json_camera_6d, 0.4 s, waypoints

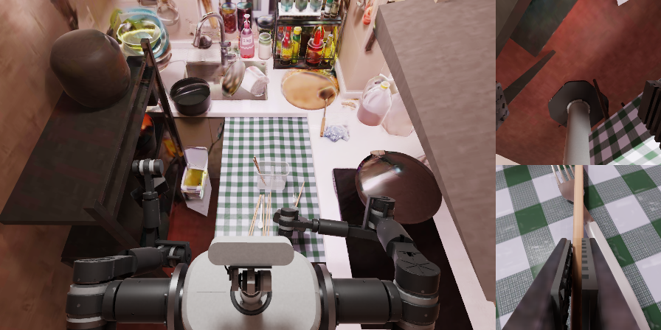R 215 235 1423, 25 -9 96, 93 30 -21, 6. L -411 165 1351, 1 55 84, 76 -55 35, 80. Camera 1359, -1 -56 -83
{"right": {"position": [0.215, 0.235, 1.423], "rotation": [0.270, -0.950, -0.154, 0.930, 0.299, -0.215], "gripper": 0.006}, "left": {"position": [-0.411, 0.165, 1.351], "rotation": [-0.652, -0.631, 0.422, 0.759, -0.549, 0.352], "gripper": 0.080}}

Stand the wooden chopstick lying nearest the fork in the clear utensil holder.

{"right": {"position": [0.194, 0.117, 1.387], "rotation": [0.669, -0.735, -0.112, 0.701, 0.674, -0.234], "gripper": 0.000}, "left": {"position": [-0.411, 0.165, 1.351], "rotation": [-0.652, -0.631, 0.422, 0.759, -0.549, 0.351], "gripper": 0.080}}
